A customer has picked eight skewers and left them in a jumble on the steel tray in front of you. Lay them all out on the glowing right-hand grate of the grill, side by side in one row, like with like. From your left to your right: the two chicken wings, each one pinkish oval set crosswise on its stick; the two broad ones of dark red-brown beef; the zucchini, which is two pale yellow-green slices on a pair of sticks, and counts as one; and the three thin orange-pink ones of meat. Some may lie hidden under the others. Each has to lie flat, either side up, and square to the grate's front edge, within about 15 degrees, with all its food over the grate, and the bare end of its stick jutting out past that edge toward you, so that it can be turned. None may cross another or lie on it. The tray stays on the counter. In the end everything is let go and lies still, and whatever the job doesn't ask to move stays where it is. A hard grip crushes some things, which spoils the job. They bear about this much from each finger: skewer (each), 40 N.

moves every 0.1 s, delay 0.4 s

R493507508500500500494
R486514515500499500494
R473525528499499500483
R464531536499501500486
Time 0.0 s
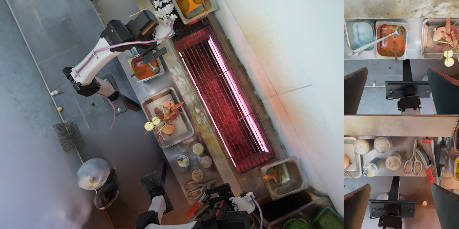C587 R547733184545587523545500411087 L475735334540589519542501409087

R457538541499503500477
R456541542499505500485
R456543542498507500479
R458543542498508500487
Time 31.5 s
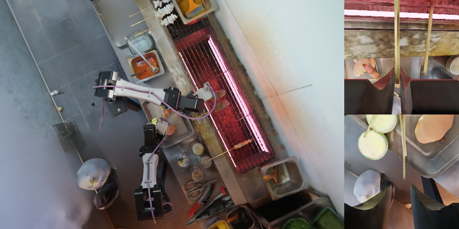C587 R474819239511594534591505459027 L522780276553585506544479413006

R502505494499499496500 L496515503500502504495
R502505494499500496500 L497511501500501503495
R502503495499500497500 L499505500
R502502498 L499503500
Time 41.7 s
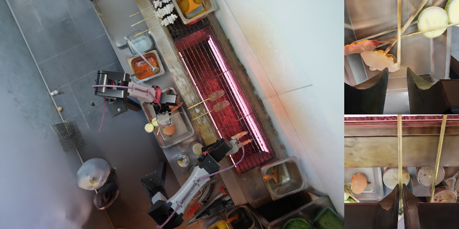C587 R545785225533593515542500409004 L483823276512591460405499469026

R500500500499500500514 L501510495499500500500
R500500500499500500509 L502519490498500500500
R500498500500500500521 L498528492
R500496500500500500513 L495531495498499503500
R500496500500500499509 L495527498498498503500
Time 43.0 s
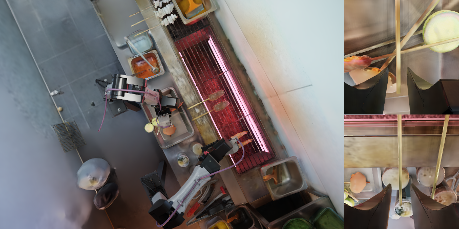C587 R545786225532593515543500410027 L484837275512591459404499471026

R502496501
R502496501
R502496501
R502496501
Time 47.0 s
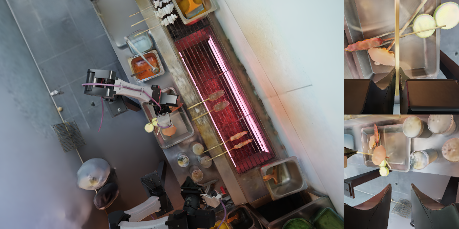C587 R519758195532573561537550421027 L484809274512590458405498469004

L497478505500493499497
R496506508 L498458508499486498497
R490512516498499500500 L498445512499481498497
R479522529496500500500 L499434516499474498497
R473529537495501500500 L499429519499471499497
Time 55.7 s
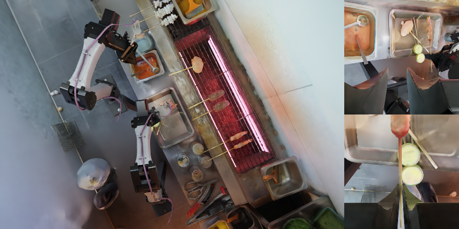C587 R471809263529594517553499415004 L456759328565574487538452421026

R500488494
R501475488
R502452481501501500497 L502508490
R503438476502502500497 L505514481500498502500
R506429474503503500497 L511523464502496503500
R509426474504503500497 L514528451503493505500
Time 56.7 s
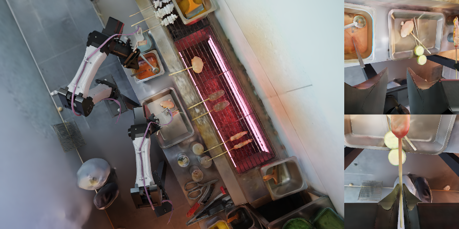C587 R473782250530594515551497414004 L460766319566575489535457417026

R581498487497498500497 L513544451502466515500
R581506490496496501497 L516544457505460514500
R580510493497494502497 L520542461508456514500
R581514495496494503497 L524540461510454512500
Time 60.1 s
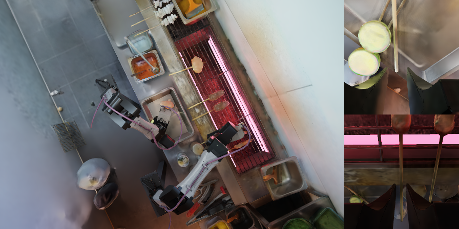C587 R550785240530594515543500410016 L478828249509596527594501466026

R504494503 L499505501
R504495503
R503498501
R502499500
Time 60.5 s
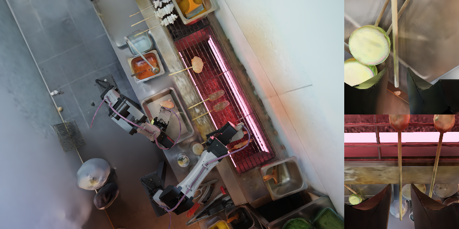C587 R550785239530595514543500410027 L478838249508596528594502466026

hold
hold
R498488499 L500500500500500500489
R496476497 L500499500500500500490
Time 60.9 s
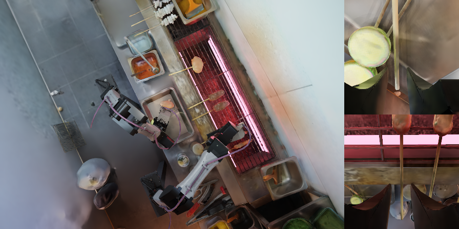C587 R550783240531594515543501410027 L478838249508596528594502466026

R486461492503500499500 L500499500500500500486
R476452487506500498500 L500500500500500500492
R465453468515501498500 L500499500500500500487
R459460453523501498500 L500499500500500500492
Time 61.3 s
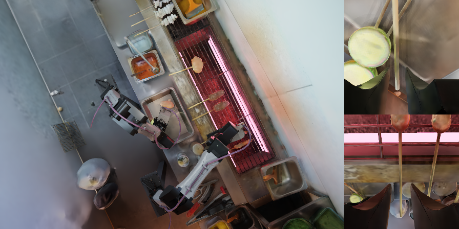C587 R550781239529595513543499410027 L477838249508596528594502466017

R453475440526502502500 L500493500
R453485437526501504500 L500488500
R451492442525499505500 L501473499
R451493448526497505500 L503459497
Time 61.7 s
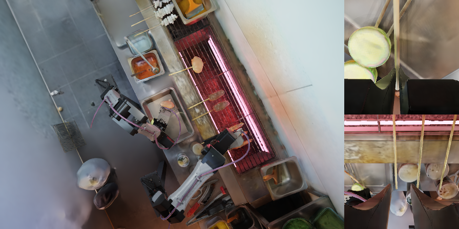C587 R542767229533592523542508410027 L477838249508596528594502466004

R457494460524495505500 L508441493497500496497
R462496471521493504500 L513432489496500495497
R472498487517491503500 L515435486495500494497
R479501496513491502500 L516443486494500493497
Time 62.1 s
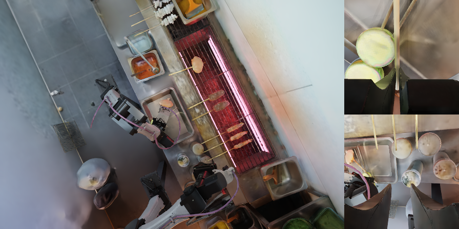C587 R530760204537583542533531411027 L475834251504595531594507467004

R485502504509491501500 L512462489495500494497
R489503506507493501500 L510477491496500495497
R491504506505494501500 L508485492497500496497
R492505505504496502500 L507486493498500497497
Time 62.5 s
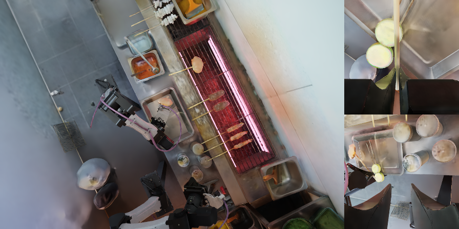C587 R522758193536576554531545416027 L475816251505595531594506467004

R492506505503497502500 L507486493497500497497
R492506505503498503500 L508487492497500496497
R494504504503498502500 L507489494497500497497
R497501503 L505491496
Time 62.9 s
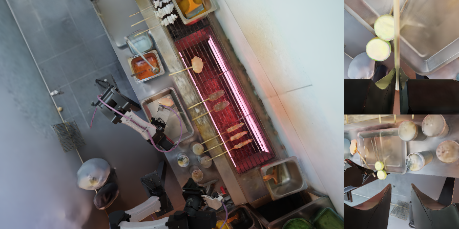C587 R521757193535574558536547419027 L476814250506595530594504467004

R498500502 L502495498
hold
hold
hold
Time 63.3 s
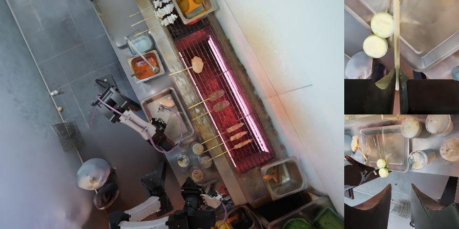C587 R519758195532573561536550421027 L478811249508596528594501467004

hold
L497489501500503500497
L494477503501505500497
L491458504500509499497
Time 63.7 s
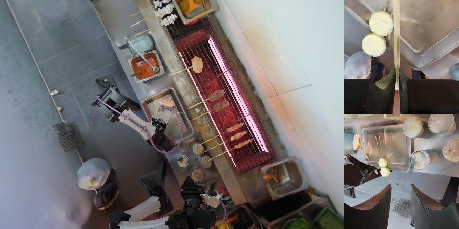C587 R519758195531573561537550422027 L478811249509596528594501467004

L490445504500512498497
L491435509500516497497
L494432513501519496497
L510439527502524496497
L526448538504527497497
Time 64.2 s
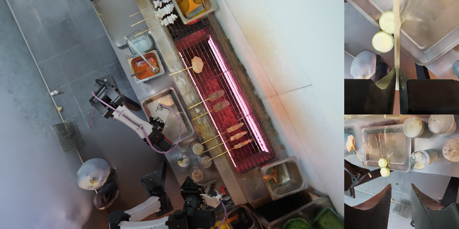C587 R519758195531573561537550422027 L474798251508596528593503463004

L542467552506529498497
L550481559508530499497
L553493561508531500497
L556497559507532500497
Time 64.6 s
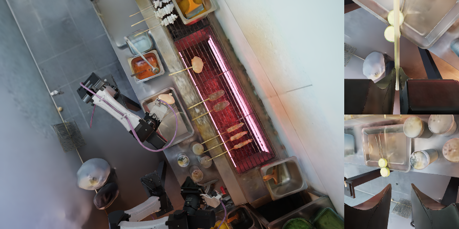C587 R519758195531573561537550422027 L473778255516596524586498449004

L555504557507532503497
L554510553507531504497
L544522541505527504497
L535531530503522504497
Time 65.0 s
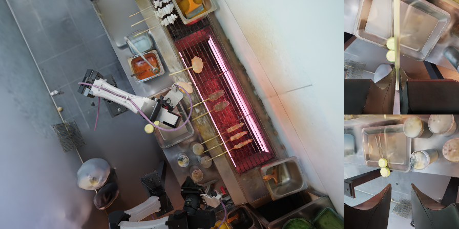C587 R519758195531573561537550422027 L492768275529593522571494430004

L520538517502516505497
L511542510501510505497
L501540505501506506497
L497537505500504507497
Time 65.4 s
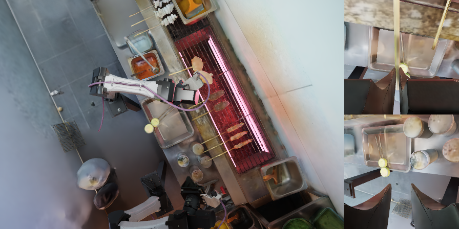C587 R519758195531573561537550422027 L508771290534592519554498416004

L497529505500502506497
L497523505500502505497
L497519505500501504497
L497518505500501504497
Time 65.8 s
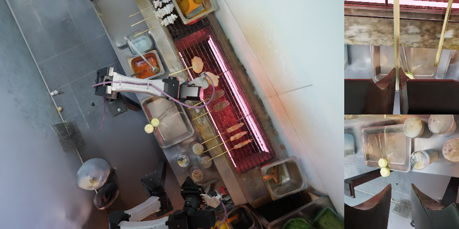C587 R519758195531573561537550422027 L512778291535592518547499412004

L497518505500501504497
L498517505500501504497
L497515504500501504497
L498510502500500503497
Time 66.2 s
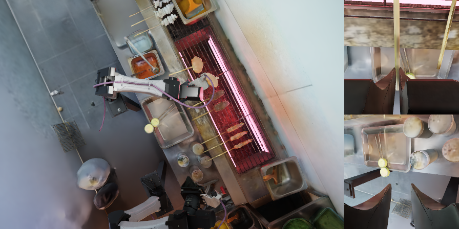C587 R519758195531573561537550422027 L512780292535592517547499412004

L499505500
L499503500
L499503500
L499503500
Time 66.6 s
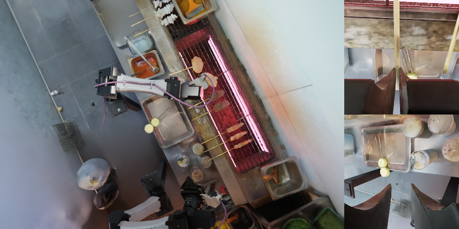C587 R519758195532573561537550422027 L511783293532593517546500411004

L499503500
L499502500
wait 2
R495507508499495500506 L500500500500500500514
R489513516498491499506 L500499500500500500509
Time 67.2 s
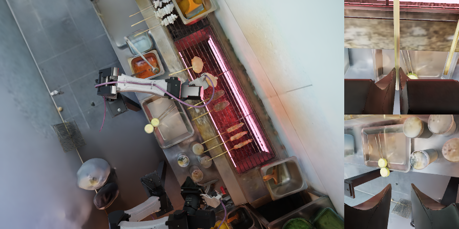C587 R519758195532573561537550422027 L511784293532593517546501411004

R479523531497482498514 L500498500500500500521
R472530541497477498511 L500495500500500499513
R465538549496471499519 L499483499500500499509
R462543552495468499513 L496472498
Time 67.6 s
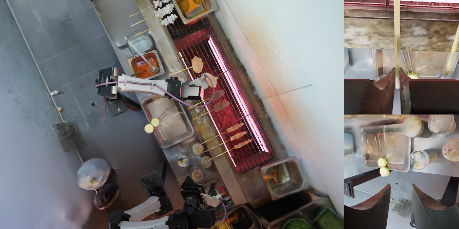C587 R518760196530573561539549422031 L511784293531593517546501411009

R461543551494463497516 L489454495499500496500
R461543547493460496509 L486439492498500491500
R464537541494456494510 L470442506496500488500
R467533537497453492505 L461450522494500484500
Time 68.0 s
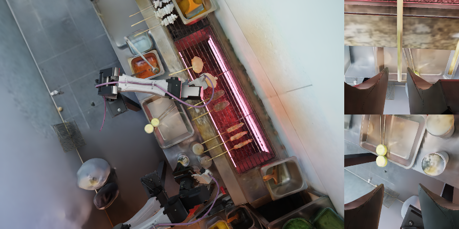C587 R507771213510573567569544442056 L507784293526595518546504411026

R470526535501450490505 L448468536493501486500
R473515539507447489500 L444482543493503489500
R474510541510446490500 L445486541491506488500
R474510539511445491500 L446485538490508485500
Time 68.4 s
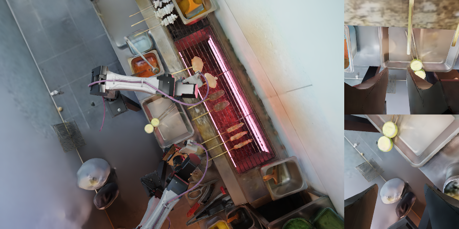C587 R494788227481581556588539473069 L498771296531594515548498412026

R474511536511444492500 L447481534487509481500
R474511535512443494500 L448480530485511479500
R474511535514443495500 L458481523486514478500
R474511536516443496500 L470481518489516476500
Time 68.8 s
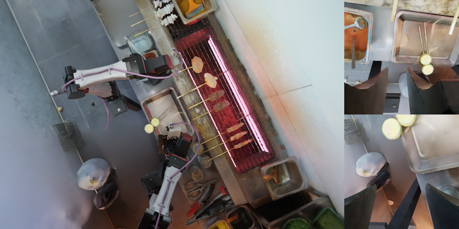C587 R486797236461583540592532523071 L478767314541591510554485418026

R473512535516443498500 L486480513495516477500
R473513536516442499500 L496477514502514479500
R474519536517442501500 L504478509507512483500
R474523536517442502500 L507482506508509488500
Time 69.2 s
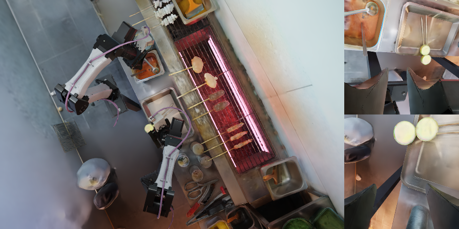C587 R479802243449584520571527565071 L459765324550586495557463426026

R482535531515452503500 L507485503507506491500
R490546527514460503500 L506486502505504494500
R498543517510474502500 L505487502504503495500
R501536513507484501500 L505487501504502495500
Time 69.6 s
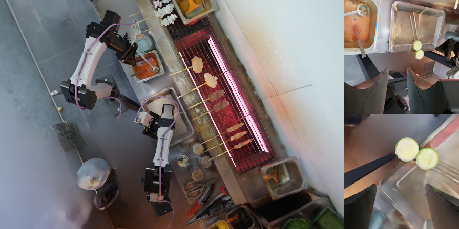C587 R470809252445583493518520596071 L454763328562577485543451424026

R500518511506492501500 L504490501503502496500
R498507510504495501500 L502494500502501498500
R497501509503497500500 L501496500
R497501508502498500500
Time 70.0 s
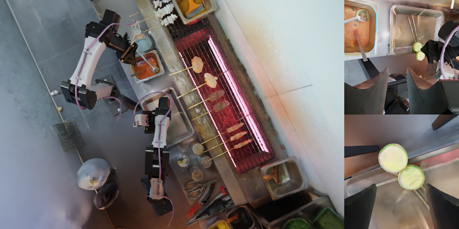C587 R469824256446582483487512598071 L455761328564575486540451422026

R497501507
R496501507
R497501504
R498501502
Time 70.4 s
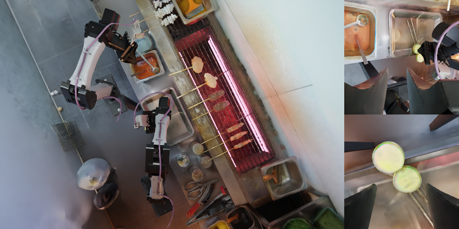C587 R469825257446583483484509598071 L456760329565574486538452421026

R498501501
R498500500
hold
hold
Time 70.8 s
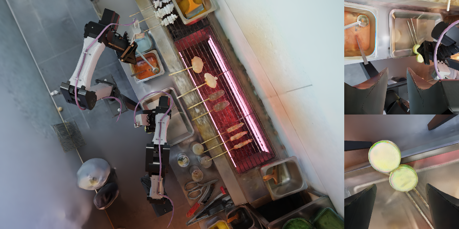C587 R469825259447583484483508598071 L456759329566574486538452421026

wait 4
R502510501
R504521502
R504530501
R504531498
R503524498
R503520496
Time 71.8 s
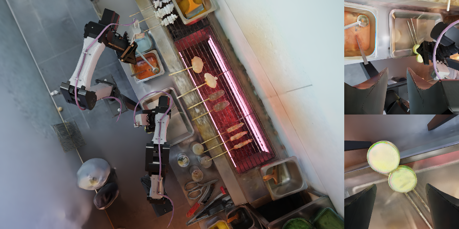C587 R469828259447583484483508598071 L456759329566574486538452421026

R503513494
R502509493
R502505494
R502505494
